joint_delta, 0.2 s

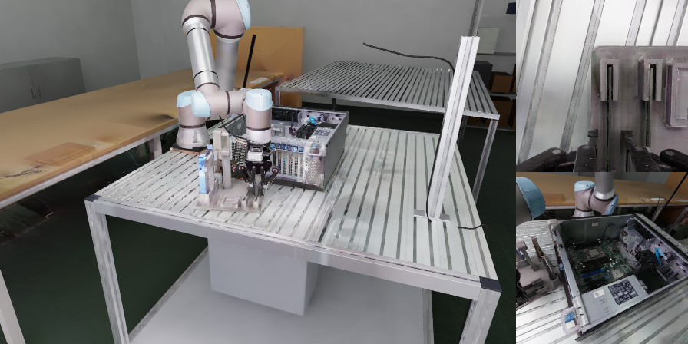R joints 38 -65 106 -131 -90 205, 459 -368 34, -1 0 -100, -97 -24 1, 23. Camera 851 -1372 570, -33 85 -40, 93 37 0

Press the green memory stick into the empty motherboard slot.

R484463503534500484499
